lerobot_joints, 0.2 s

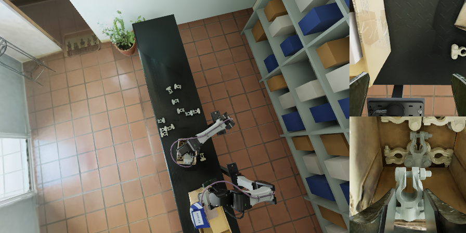R joints 19 101 89 -69 -15 -48, 312 -100 154, 7 29 -95, 93 -35 -4, 28. L joints -14 85 112 -86 -8 -11, 277 175 329, 52 1 -85, -1 -100 -1, 87. Camera 411 -145 1331, -4 -17 -98, -97 25 0
{"right_j1.pos": 19.2, "right_j2.pos": 100.5, "right_j3.pos": 89.1, "right_j4.pos": -69.1, "right_j5.pos": -14.7, "right_j6.pos": -48.1, "right_grip.pos": 33, "left_j1.pos": -14.3, "left_j2.pos": 84.8, "left_j3.pos": 112.0, "left_j4.pos": -86.4, "left_j5.pos": -7.6, "left_j6.pos": -11.2, "left_grip.pos": 100}

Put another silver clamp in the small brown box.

{"right_j1.pos": 19.1, "right_j2.pos": 101.3, "right_j3.pos": 80.8, "right_j4.pos": -57.5, "right_j5.pos": -14.9, "right_j6.pos": -48.3, "right_grip.pos": 0, "left_j1.pos": -14.3, "left_j2.pos": 84.8, "left_j3.pos": 112.0, "left_j4.pos": -86.4, "left_j5.pos": -7.6, "left_j6.pos": -11.2, "left_grip.pos": 100}
